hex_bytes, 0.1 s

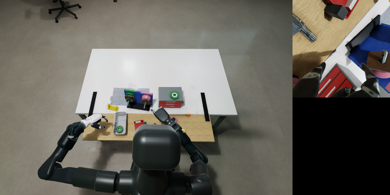R 52 1166 584, -25 78 58, -65 -58 50, 70, tips 8 77 177, 8 164 188, -5 90 119, -23 94 124, -42 95 121. L -293 1082 470, 47 87 -16, 29 2 96, 37, tips -14 107 165, -14 168 173, 1 110 113, 22 112 112, 38 116 113. Camera 1257, -1 85 53, 100 1 0

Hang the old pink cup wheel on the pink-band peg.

7A37688038C385180C5338008008008017EF8038008008008008008008008008008008008008008008008B3800800800800800800800800800800800800800800800
